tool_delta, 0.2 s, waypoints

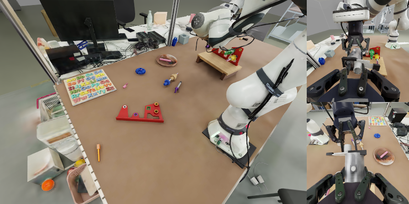R 481 390 997, -44 80 -40, -65 1 76, 65. L 440 366 939, 60 46 65, 73 3 -69, 44. Camera 669, 5 76 65, 100 -7 0

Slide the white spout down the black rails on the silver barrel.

R514494497500502499460 L504498498498504503499
